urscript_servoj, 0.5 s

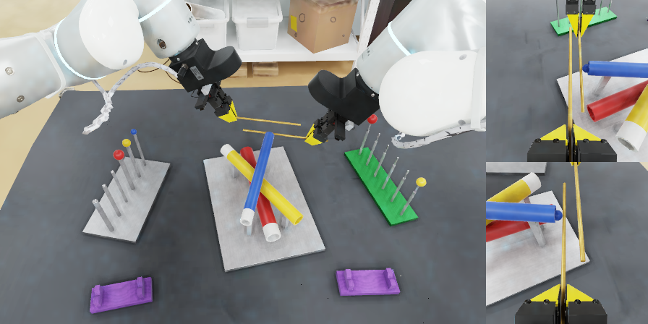R joints 23 -46 -12 101 -15 55 -51, 687 -129 84, 9 48 -87, 98 -21 -1, 3. L joints 4 -63 -13 58 31 20 82, 738 44 108, -9 -48 -87, -98 20 -1, 4. Camera 183 23 592, 66 -1 -75, -2 -100 -1
servoj([0.4083, -0.7955, -0.2060, 1.7583, -0.2663, 0.9608, -0.8939]) # right
rq_move(245) # right
servoj([0.0714, -1.1015, -0.2321, 1.0148, 0.5418, 0.3473, 1.4315]) # left
rq_move(244) # left

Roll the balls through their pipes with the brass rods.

rq_move(255) # right
servoj([0.0868, -1.1064, -0.2270, 1.0320, 0.5466, 0.3675, 1.4358]) # left
rq_move(255) # left
